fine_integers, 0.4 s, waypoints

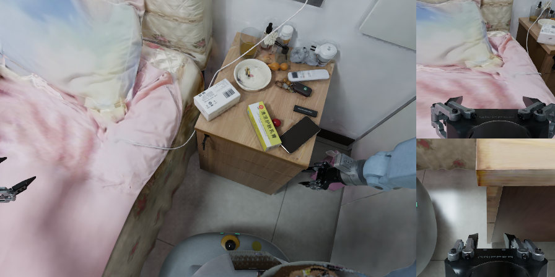R 367 -257 -145, 15 43 -89, 94 -33 -1, 46. L 299 572 138, 70 -40 -59, -48 -88 2, 104. Camera 122 79 807, 38 1 -93, 3 -100 0
36674,-25721,-14503,-22985,-16216,-5466,4588,29897,57248,13754,25308,-6264,12704,10360

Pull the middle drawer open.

36973,-25509,-16155,-23005,-16233,-5506,4456,29897,57248,13754,25308,-6264,12704,10360
